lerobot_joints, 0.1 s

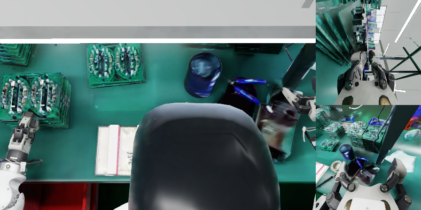R joints -88 -75 122 -127 -49 -28 60, 452 -349 279, 92 25 -29, 27 -96 2, 120. L joints 111 -49 -89 -92 -42 -29 -8, 418 410 119, 99 -14 -1, 1 0 100, 4. Camera 8 33 1194, 38 0 -92, 0 -100 0
{"right_j1.pos": -87.5, "right_j2.pos": -74.9, "right_j3.pos": 121.6, "right_j4.pos": -127.3, "right_j5.pos": -48.7, "right_j6.pos": -27.5, "right_j7.pos": 60.3, "right_grip.pos": 100, "left_j1.pos": 110.6, "left_j2.pos": -48.8, "left_j3.pos": -89.1, "left_j4.pos": -91.8, "left_j5.pos": -41.8, "left_j6.pos": -28.6, "left_j7.pos": -7.8, "left_grip.pos": 3}

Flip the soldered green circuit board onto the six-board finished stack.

{"right_j1.pos": -87.5, "right_j2.pos": -74.9, "right_j3.pos": 121.6, "right_j4.pos": -127.3, "right_j5.pos": -48.7, "right_j6.pos": -27.5, "right_j7.pos": 60.3, "right_grip.pos": 100, "left_j1.pos": 109.2, "left_j2.pos": -49.8, "left_j3.pos": -88.2, "left_j4.pos": -89.7, "left_j5.pos": -41.2, "left_j6.pos": -30.3, "left_j7.pos": -8.6, "left_grip.pos": 0}
